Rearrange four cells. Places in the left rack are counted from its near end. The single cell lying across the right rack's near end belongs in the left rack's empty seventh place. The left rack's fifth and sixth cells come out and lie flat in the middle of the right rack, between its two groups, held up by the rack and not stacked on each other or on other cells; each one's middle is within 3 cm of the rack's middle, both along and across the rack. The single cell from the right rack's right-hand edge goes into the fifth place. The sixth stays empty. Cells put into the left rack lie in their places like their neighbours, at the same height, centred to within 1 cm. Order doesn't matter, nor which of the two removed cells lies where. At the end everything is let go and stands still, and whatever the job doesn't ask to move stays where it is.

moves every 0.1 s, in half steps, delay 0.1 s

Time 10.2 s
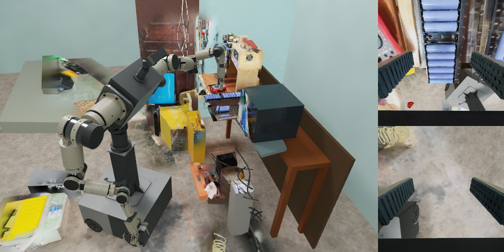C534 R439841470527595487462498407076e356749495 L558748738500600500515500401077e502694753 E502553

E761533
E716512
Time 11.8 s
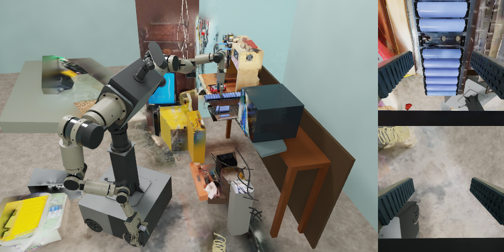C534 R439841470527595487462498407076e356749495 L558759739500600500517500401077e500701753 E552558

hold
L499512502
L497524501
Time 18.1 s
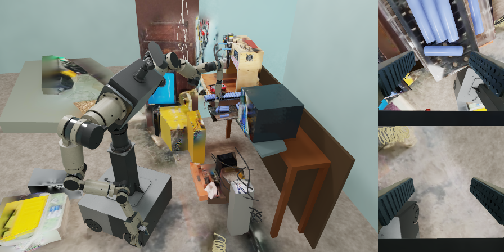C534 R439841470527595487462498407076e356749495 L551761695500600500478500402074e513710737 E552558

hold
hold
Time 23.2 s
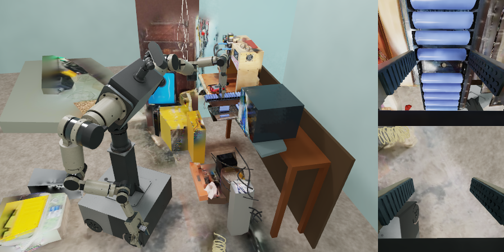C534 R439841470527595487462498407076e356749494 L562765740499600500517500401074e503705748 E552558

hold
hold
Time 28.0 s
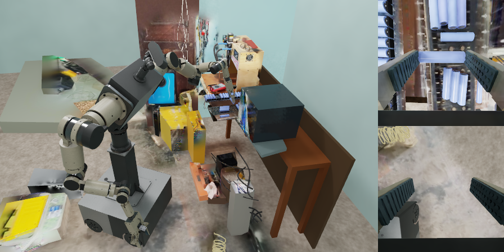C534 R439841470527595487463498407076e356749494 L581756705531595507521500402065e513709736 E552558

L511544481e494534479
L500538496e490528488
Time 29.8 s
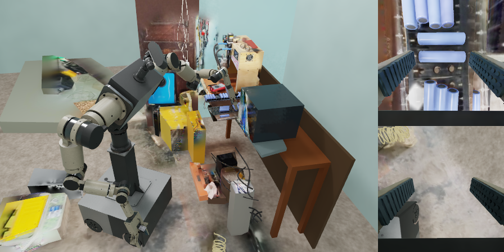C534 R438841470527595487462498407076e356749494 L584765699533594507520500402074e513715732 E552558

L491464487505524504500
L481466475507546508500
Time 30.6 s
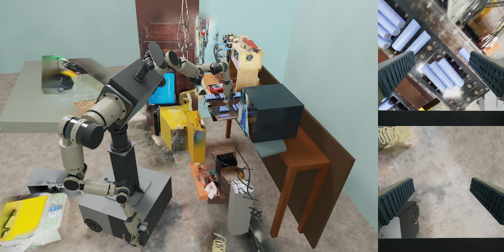C534 R439841470527595487462498407076e356749494 L573758688517598497443508418074e519706732 E552558

L467500464508568515500
L468504465509568513500
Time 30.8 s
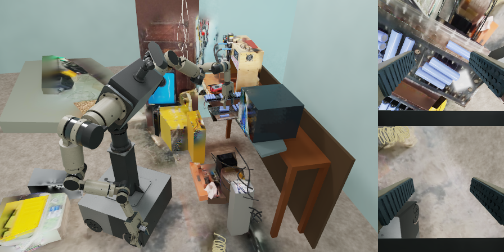C534 R439841470527595487462498407076e356749494 L568758683509600497418505443074e522703729 E552558

L471516468509562513500e515518456
L476524473508552511500e509532453
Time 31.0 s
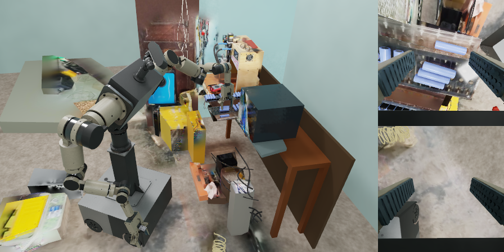C534 R439841470527595487462498407076e356749494 L565760680503600499406503465074e523704724 E552558

L485534481502528505500
L497538496
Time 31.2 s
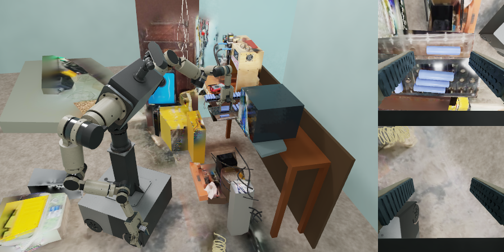C534 R439841470527595487462498407076e356749494 L564762677501600500403501476074e524707722 E552558

L499522502
L499504502e498514490
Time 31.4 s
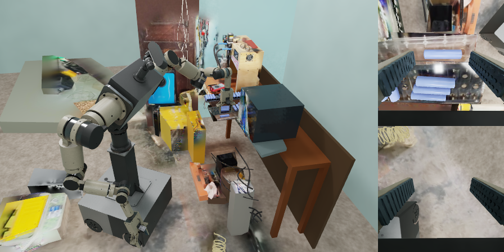C534 R438841470527595487462498407076e356749494 L563766677501600500403501477074e523708721 E552558

Le499512488
hold
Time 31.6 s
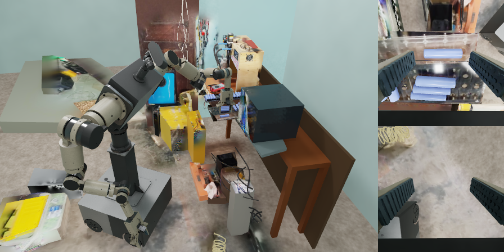C534 R438841470527595487462498407076e356749494 L563766677501600500403501477074e523710721 E552558

hold
hold
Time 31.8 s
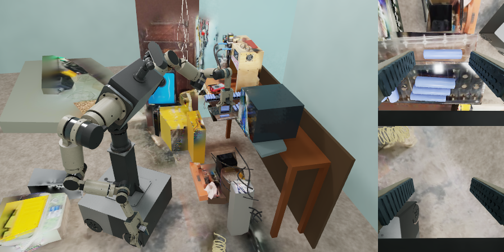C534 R438841470527595487462498407076e356749494 L563766677501600500403501477074e523710720 E552558

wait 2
L500508496
L499514493
L497516496
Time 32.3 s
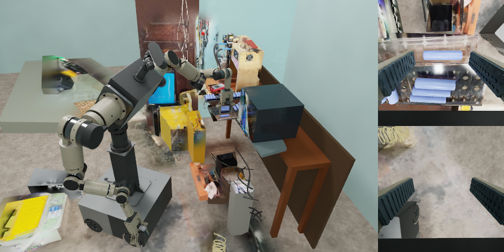C534 R438841470527595487462498407076e356749494 L563767676501600500403501477074e522711720 E552558

L498518499e493524483
L500518500e492526480
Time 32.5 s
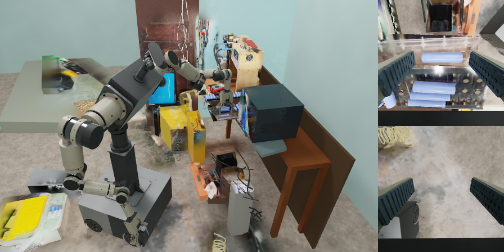C534 R438841470527595487462498407076e356749494 L563769677501600500403501477074e522712719 E552558

L499518497
L498512499
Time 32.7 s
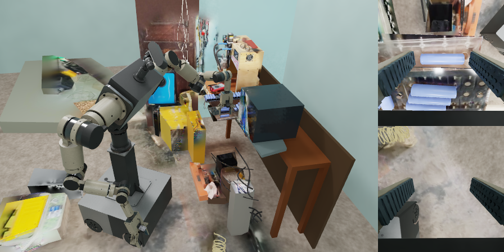C534 R438841470527595487462498407076e356749494 L563771676501600500403501477074e521715718 E552558

L497508501
L500504500502498501480
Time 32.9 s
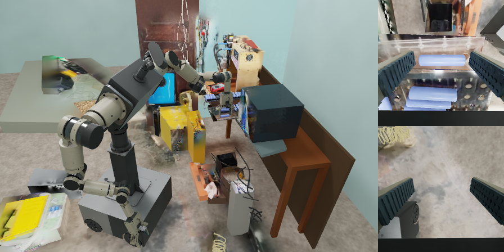C534 R438841470527595487462498407076e356749494 L563772676501600500403501477074e521715718 E552558

L500502500502498501480e499508488
L500500500500500500486e497508492
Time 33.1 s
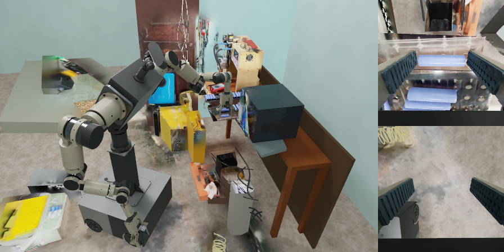C534 R439841470527595487462498407076e356749494 L563772676500600501403500476067e521716717 E552558

L498500499499500502491
L500500500500500500491
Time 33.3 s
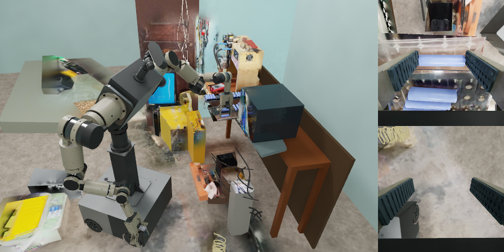C534 R439841470527595487462498407076e356749494 L563772676500600501403500476065e520716717 E552558

L500500500500500500490
L500492496
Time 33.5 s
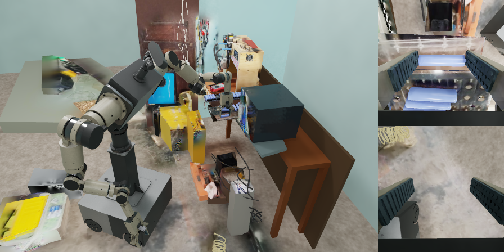C534 R439841470527595487462498407076e356749494 L563772676500600501403500476065e520716716 E552558

L502482492
L503468495
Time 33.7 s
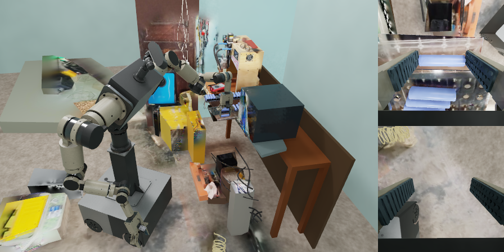C534 R439841470527595487462498407076e356749494 L563771676500600501403500476065e521716716 E552558

L502456496
L503472499e504500487
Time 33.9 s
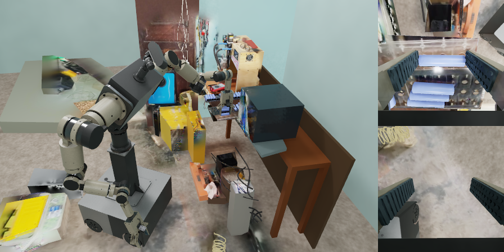C534 R439841470527595487462498407076e356749494 L563767676500600501403500476065e522714715 E552558

L503494499e498510490
hold
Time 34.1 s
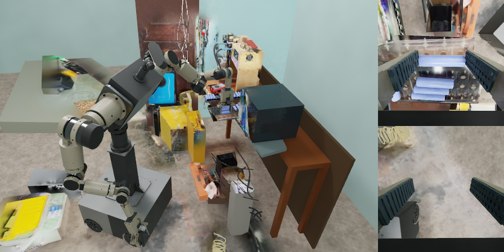C534 R439841470527595487462498407076e356749494 L564765675500600501403500476065e523714714 E552558

hold
hold
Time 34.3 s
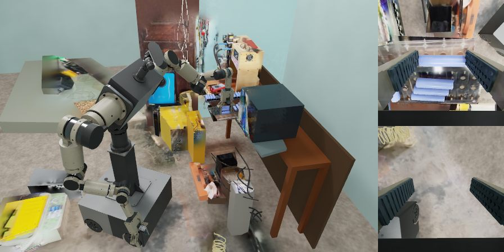C534 R439841470527595487462498407076e356749494 L564765675500600501403500476065e523714713 E552558

L500484500
L500468500
L498456523498484499490
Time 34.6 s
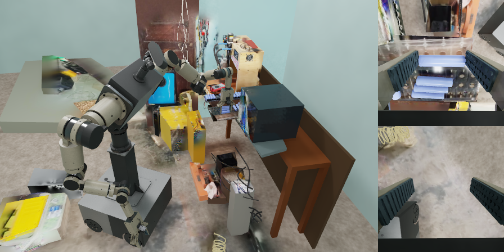C534 R439841470527595487462498407076e356749494 L563762675500600501403500476065e523713714 E552558

L494450548498466499490
L489472577501448498490
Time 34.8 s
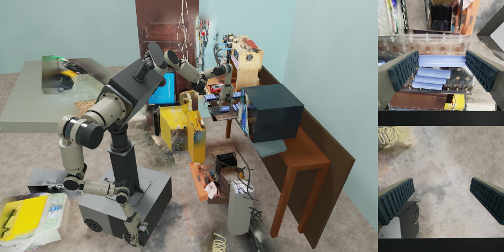C534 R438841470527595487462498407076e356749494 L563757679500600500406500467065e523712715 E552558

L488492599501434498490
L485498604500430500490
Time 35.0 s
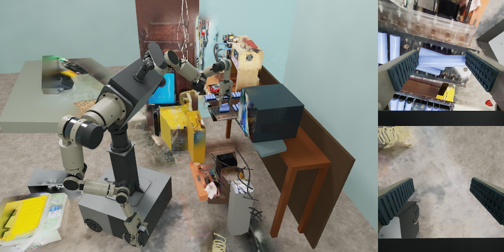C534 R438841470527595487462498408076e356749494 L562755688500600500416500446065e521712720 E552558

L485500604500430500490
L485502604500432500490e459492571
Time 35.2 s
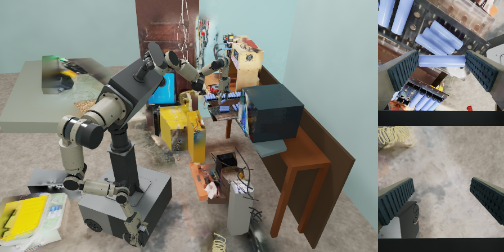C534 R438841470527595487462498407076e356749494 L560755700500600500434500425065e517714726 E552558

L483502603500432500490e457484575
L484500608500430500490
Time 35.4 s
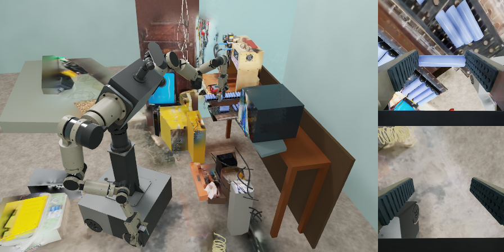C534 R438841470527595487462498407076e356749494 L558755715500600500462500407065e511713734 E552558

L484500606500430500490
L486504593500438500490
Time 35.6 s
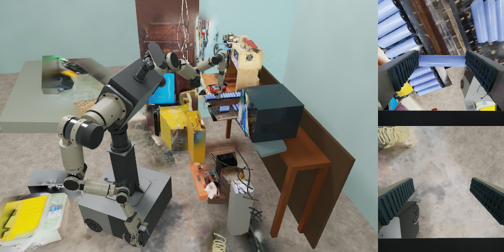C534 R439841470527595487462498407076e356749494 L557755723500600500483500402065e508713738 E552558

L488506581500446500490e469490536
L492516549500468500490e474492530
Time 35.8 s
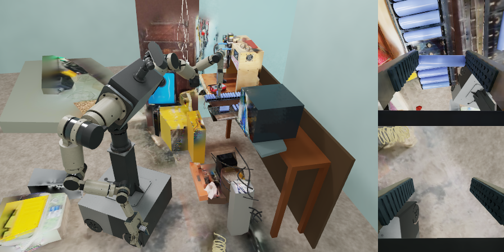C534 R439841470527595487462498407076e356749494 L555755735501600500511500401065e504713742 E552558

L496524522502486501490
L496514507
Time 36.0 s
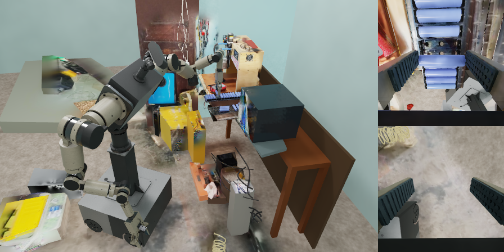C534 R439841470527595487463498407076e356749494 L554758739501600501517500401065e502713744 E552558

hold
hold
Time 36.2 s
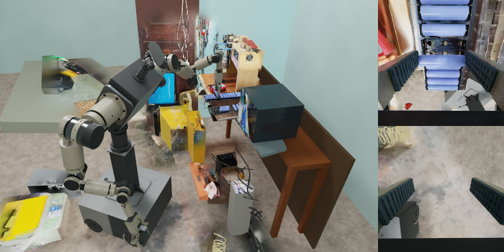C534 R439841470527595487463498407076e356749494 L554758739500600501517500402065e501713744 E552558

hold
L502508496
L503516495497502501490
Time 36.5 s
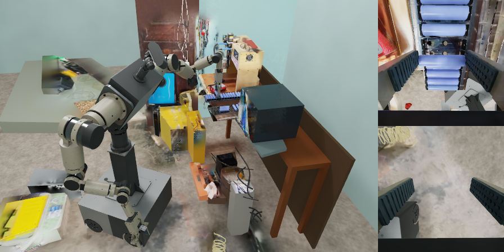C534 R439841470527595487463498407076e356749494 L554759739500600501518500402065e501714744 E552558

L502520496
L501522498
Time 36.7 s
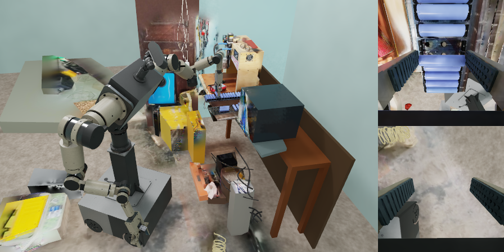C534 R439841470527595487463498407076e356749494 L555761738500600499517499401065e501715744 E552558

L498518499
L498512499
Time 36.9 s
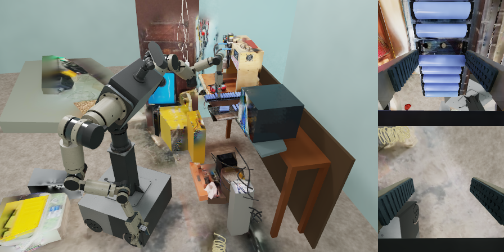C534 R439841470527595487463498407076e356749494 L554763738500600499517499401065e500716743 E552558

L500510500
L500508500
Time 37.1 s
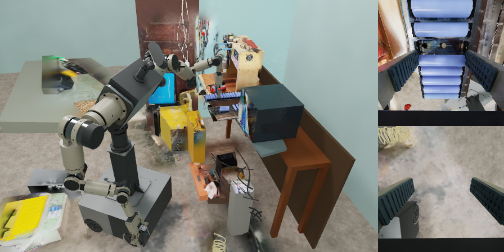C534 R439841470527595487463498407076e356749494 L554764738500600499517499401065e500716743 E552558

L500504500500500500514
L500502500500500500511
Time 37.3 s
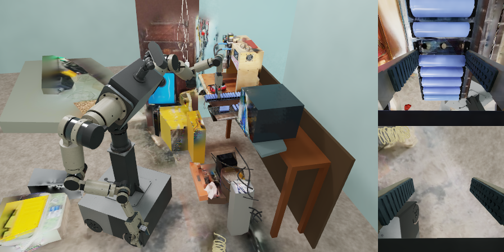C534 R439841470527595487463498407076e356749494 L554765738500600499517499401065e499716743 E552558

L500500500500500500509
Le496494507
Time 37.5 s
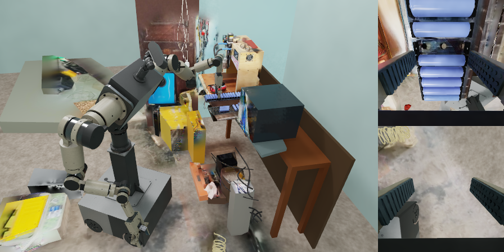C534 R439841470527595487463498407076e356749494 L554765738500600499517499401073e499716743 E552558

hold
hold
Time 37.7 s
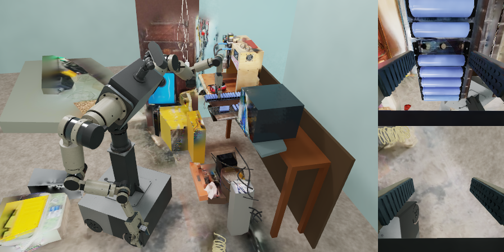C534 R439841470527595487463498407076e356749494 L554765738500600499517499401074e499716744 E552558

hold
hold
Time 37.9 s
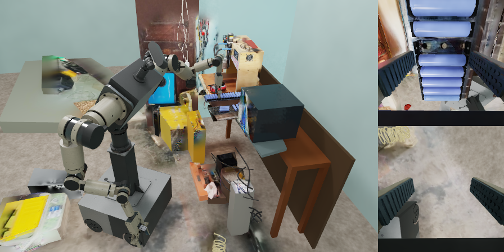C534 R439841470527595487463498407076e356749494 L554765738500600499517499401074e499716744 E552558

hold
hold
hold
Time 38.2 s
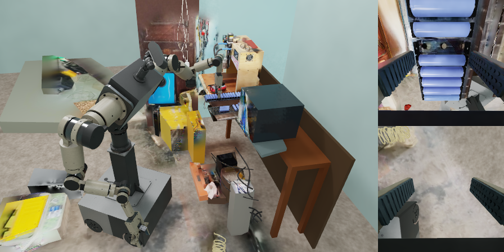C534 R439841470527595487463498407076e356749494 L554765738500600499517499401074e499715744 E552558

L500484500
L500468500
L502448501
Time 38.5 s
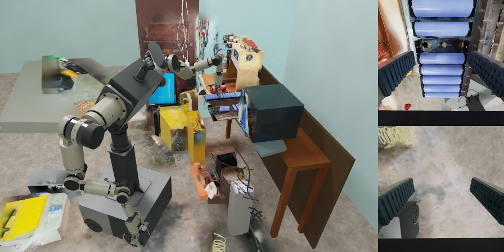C534 R439841470527595487463498407076e356749494 L554762738500600499517499401074e500714744 E552558

L502430501
L503442499
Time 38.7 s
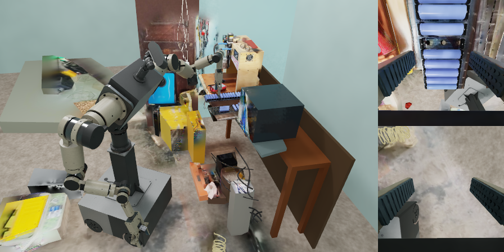C534 R439841470527595487463498407076e356749494 L554756738499600499517499401074e502711745 E552558

L503458499
L503480499e498474517
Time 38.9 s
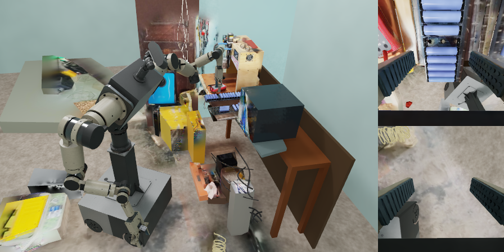C534 R439841470527595487463498407076e356749494 L554750738500600499517499401074e503708746 E552558

L502496501e493484514
L496500503
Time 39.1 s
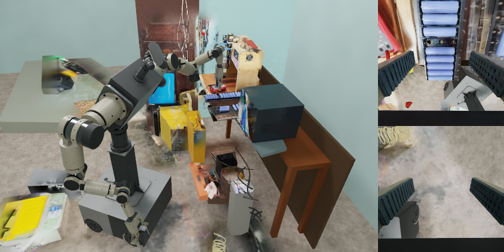C534 R439841470527595487463498407076e356749494 L554749738500600499517499401074e503705747 E552558

hold
hold
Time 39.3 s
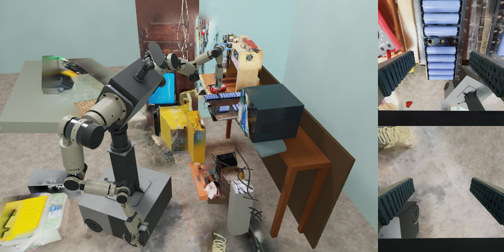C534 R439841470527595487463498407076e356749494 L554749738500600499517499401074e503705747 E552558

hold
hold
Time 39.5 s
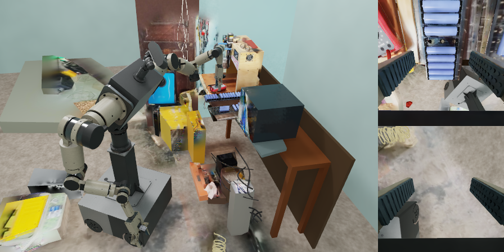C534 R439841470527595487463498407076e356749494 L554749738500600499517499401074e503705747 E552558

hold
hold
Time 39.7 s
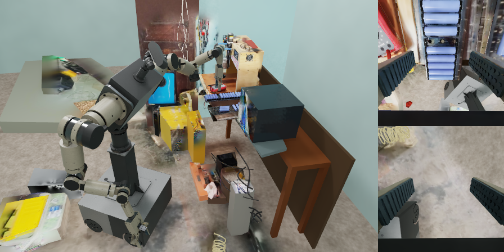C534 R439841470527595487463498407076e356749494 L554749738500600499517499401074e503705747 E552558

hold
hold
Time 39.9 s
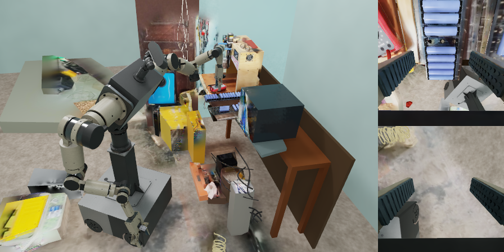C534 R439841470527595487463498407076e356749494 L554749738500600499517499401074e503705747 E552558

hold
hold
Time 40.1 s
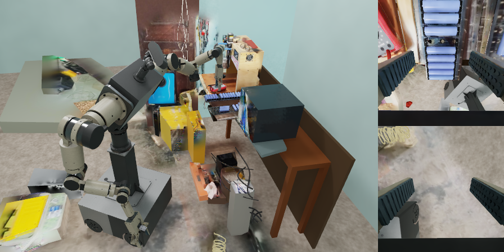C534 R439841470527595487463498407076e356749494 L554749738500600499517499401074e503705747 E552558

hold
hold
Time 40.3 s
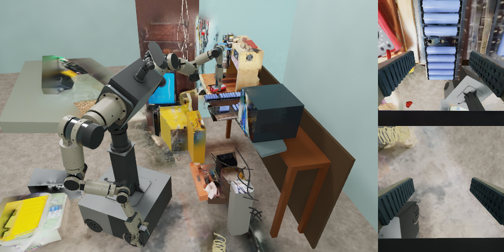C534 R439841470527595487463498407076e356749494 L554749738500600499517499401074e503705747 E552558

hold
hold
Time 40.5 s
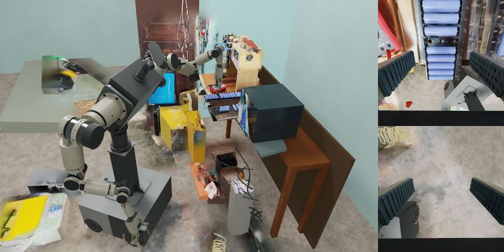C534 R439841470527595487463498407076e356749494 L554749738500600499517499401074e503705747 E552558

done
